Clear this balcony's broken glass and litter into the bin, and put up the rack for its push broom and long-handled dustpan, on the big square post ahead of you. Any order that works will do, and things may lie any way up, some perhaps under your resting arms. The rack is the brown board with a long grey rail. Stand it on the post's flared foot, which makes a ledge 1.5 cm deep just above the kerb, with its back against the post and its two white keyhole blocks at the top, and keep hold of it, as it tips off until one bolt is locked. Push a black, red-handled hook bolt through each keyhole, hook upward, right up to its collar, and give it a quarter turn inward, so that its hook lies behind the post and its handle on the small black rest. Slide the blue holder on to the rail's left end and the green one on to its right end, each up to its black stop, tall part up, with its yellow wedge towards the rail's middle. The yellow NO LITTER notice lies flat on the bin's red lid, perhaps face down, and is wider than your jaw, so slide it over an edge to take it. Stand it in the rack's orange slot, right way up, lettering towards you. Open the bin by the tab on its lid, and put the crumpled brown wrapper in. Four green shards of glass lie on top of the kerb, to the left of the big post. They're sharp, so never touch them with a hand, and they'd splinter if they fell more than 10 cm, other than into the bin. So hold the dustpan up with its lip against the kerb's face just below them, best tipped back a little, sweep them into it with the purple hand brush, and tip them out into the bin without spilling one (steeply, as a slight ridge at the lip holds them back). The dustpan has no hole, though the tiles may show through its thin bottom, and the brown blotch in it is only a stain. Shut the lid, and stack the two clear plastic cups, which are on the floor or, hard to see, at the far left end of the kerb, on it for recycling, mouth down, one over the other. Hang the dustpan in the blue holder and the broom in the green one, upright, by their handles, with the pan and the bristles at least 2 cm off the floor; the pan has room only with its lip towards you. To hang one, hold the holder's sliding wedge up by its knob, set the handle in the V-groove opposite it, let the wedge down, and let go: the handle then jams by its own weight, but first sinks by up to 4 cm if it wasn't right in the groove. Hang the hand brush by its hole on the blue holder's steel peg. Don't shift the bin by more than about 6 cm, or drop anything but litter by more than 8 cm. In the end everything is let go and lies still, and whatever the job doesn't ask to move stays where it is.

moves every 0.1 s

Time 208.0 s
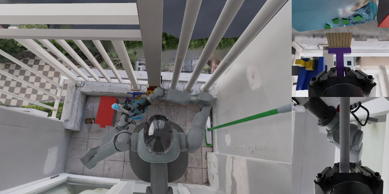C575 R446832299420510442559509420023e592808319 L433886350505543590400500505020e379814216

L502497502
hold
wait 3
L502499500501498500490
L504499500501497501490
L504500499
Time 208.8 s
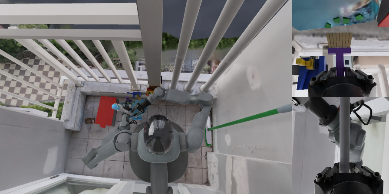C575 R446832299420510441559509420023e592808319 L434885350502542591400500503020e381816216

L502499501
hold
hold
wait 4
L500500502
L500501504
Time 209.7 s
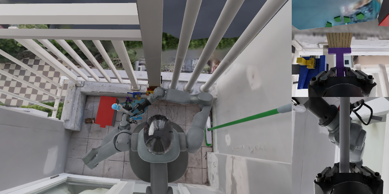C575 R446832299420510441559509420023e592808319 L434885351502542591400500503020e382817216

L500501505
L500502505
L500502506
L500502506
L499502505
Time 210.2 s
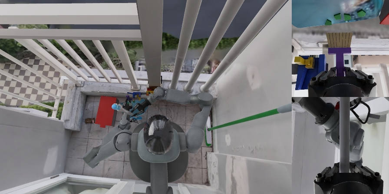C575 R446832299420510441559509420023e592808319 L434885353502542591400500502020e382819217

L500502505
L500502503
hold
hold
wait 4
L500501502
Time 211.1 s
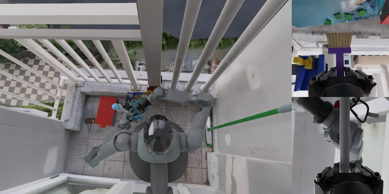C575 R446832299420510441559509420023e592808319 L434886355502542591400500502020e382821218

L500502505
L500501505
L499502505
L500503506
L500502504
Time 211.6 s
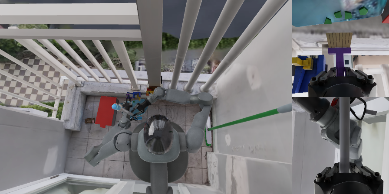C575 R446832299420510441559509420023e592808319 L434887357502542591400500502020e383822220

hold
hold
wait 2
R507503497503501499490 L499500500500500500516
R513506493506501497490 L499500500500500500516
R510504495504500498490 L499495489500500500513
